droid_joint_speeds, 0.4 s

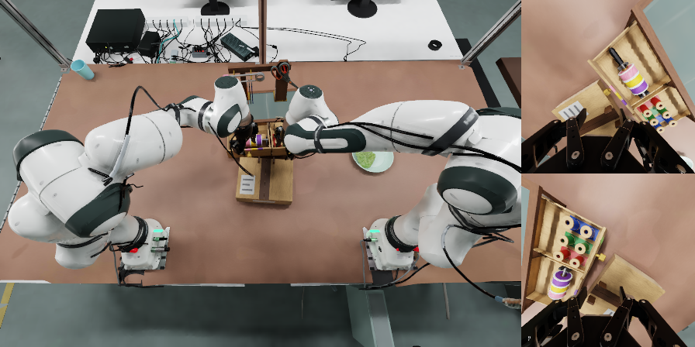R joints 69 9 -19 -128 20 139 94, 335 -75 145, -8 16 -98, -86 -51 -1, 70. L joints 76 -19 -124 -121 -33 129 -82, 350 70 161, -9 -12 -99, 80 -59 0, 71. Camera -110 8 1027, 37 1 -93, 0 -100 -1

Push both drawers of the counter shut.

[0.04, 0.04, 0.01, 0.08, -0.45, -0.08, -0.22, 0.20, -0.12, -0.07, 0.03, 0.04, 0.39, 0.04, 0.27, 0.20]
